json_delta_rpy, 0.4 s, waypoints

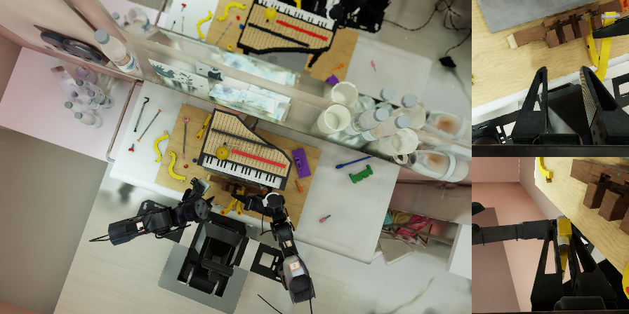R 254 16 168, -1 92 -39, 17 -38 -91, 8. L 223 110 242, 43 -33 -84, -24 -94 24, 28. Camera 329 46 1296, 6 2 -100, 36 -93 0

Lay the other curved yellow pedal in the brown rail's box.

{"right": {"position": {"x": -0.1, "y": 1.2, "z": 0.2}, "grip": 0.00}, "left": {"position": {"x": -14.1, "y": -78.5, "z": -43.1}, "rotation": {"roll": -4.1, "pitch": 1.4, "yaw": -0.1}, "grip": 0.29}}
